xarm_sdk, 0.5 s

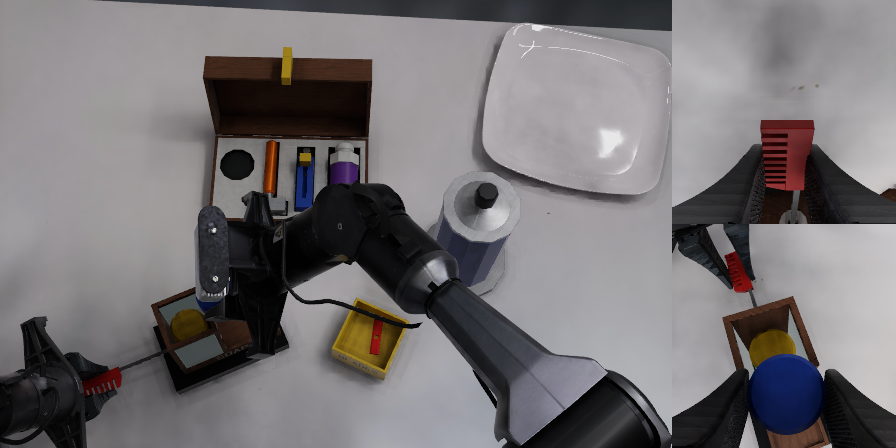R 262 106 166, -11 63 -77, 99 16 0, 39. L 180 245 50, 35 -30 -89, 87 46 18, 22. Camera 8 -37 985, 38 3 -92, 8 -100 0
right.set_servo_cartesian([262.3, 106.2, 165.7, -179.7, -40.0, 99.0])
right.set_gripper_position(335)
left.set_servo_cartesian([180.4, 244.6, 49.9, 168.5, 25.0, 113.1])
left.set_gripper_position(185)

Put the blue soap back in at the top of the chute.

right.set_servo_cartesian([247.9, 133.9, 164.6, -180.0, -40.3, 98.7])
right.set_gripper_position(0)
left.set_servo_cartesian([180.5, 244.6, 49.9, 168.6, 25.0, 113.1])
left.set_gripper_position(0)
